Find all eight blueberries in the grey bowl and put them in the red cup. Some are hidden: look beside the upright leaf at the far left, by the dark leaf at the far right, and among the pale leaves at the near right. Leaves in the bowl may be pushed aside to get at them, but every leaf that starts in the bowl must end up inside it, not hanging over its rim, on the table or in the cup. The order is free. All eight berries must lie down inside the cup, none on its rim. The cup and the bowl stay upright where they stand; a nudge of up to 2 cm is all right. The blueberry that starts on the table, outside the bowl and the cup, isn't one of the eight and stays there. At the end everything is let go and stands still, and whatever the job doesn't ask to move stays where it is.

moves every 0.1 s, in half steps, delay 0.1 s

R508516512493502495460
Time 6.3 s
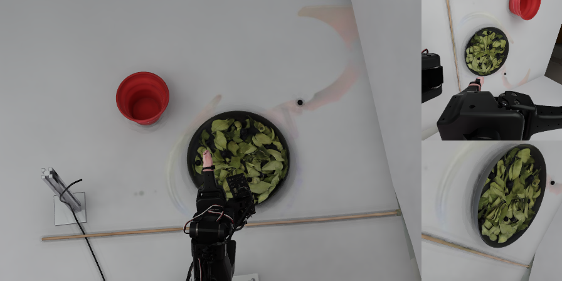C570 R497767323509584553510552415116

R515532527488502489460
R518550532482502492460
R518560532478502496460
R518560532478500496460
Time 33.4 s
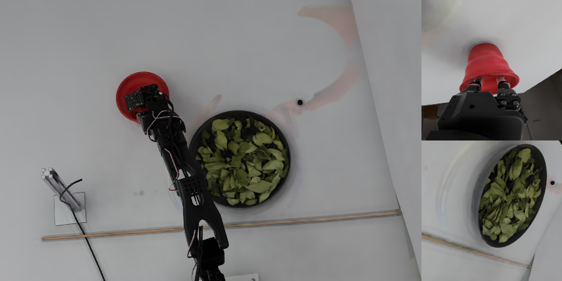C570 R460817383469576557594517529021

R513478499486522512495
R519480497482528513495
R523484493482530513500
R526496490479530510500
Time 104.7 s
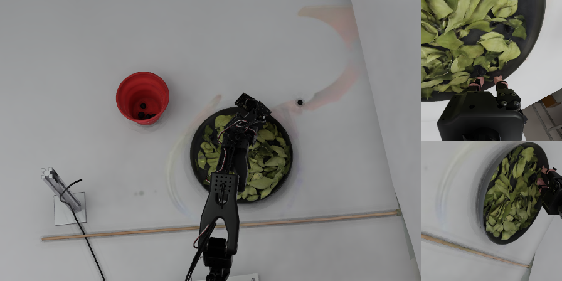C570 R514828382516582554571529435017

R513512491494504500500
R516520488492504499500
R515516492
R510516494
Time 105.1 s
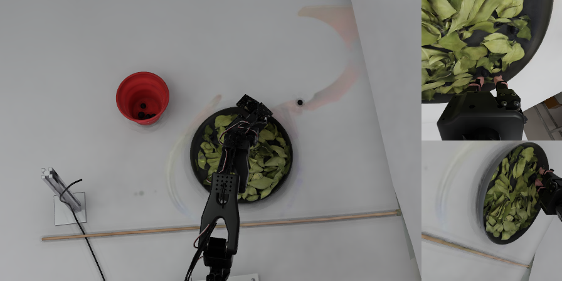C570 R515830381517583553570528434017

R507516496
R507512499
R507510496
R506508495499500498495
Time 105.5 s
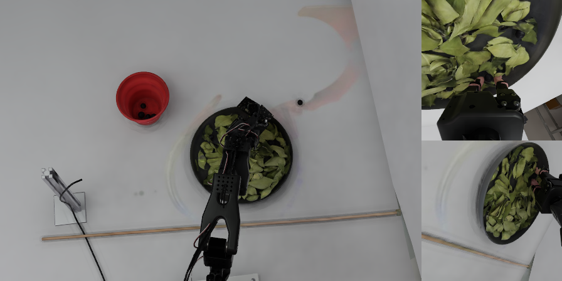C570 R516833381517583553570528434017

R506504495499500498495
R507502496499502498493
R507500499499500498494
R507498499499500498495
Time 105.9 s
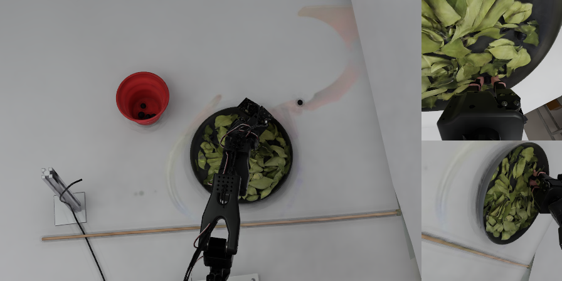C570 R516833381517583553570528434011

R507502496499502498495
R506502495499500498495
R506502495497500500495
R506492495499502498506
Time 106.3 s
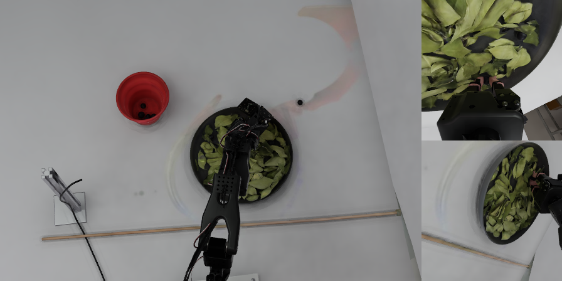C570 R516833381517583553570528434008

R505480496
R508464493
R506446498
R508462501
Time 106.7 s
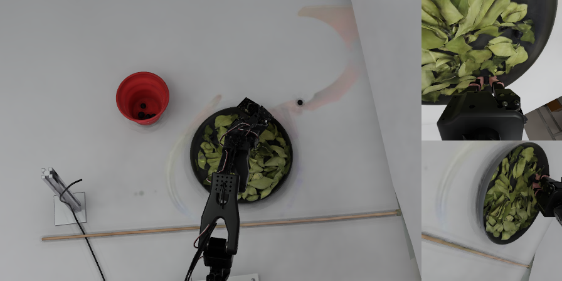C570 R515829380517584551569526433009

R507484502
R507500496
R507500496
R507498496
R507500496
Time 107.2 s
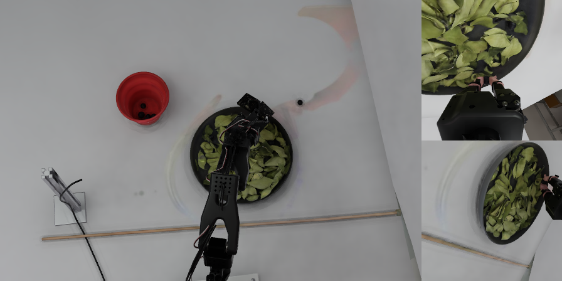C570 R515826380517584552569527433009

R507496499
R508496501
R507498499
R509498498
R507500496
R507498496
R506496500
R493494501500494497500
R481488503502488496500
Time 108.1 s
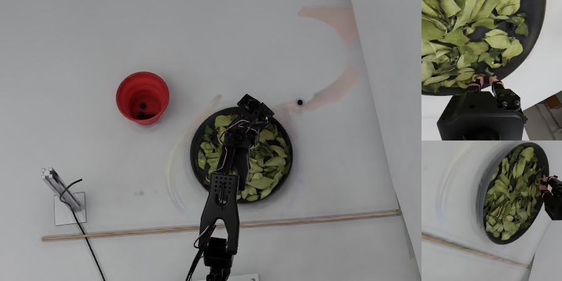C570 R515826380517584552569527433009

R461478507503476495500
R443472507501464492500
R433468508502462493500
R434466510503464495500
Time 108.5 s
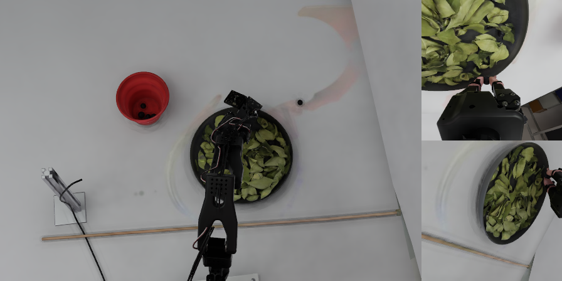C570 R508822381511583555580525446009

R432470507503462495500
R430470505502464496500
R453482498499476498500
R453480501502478499500
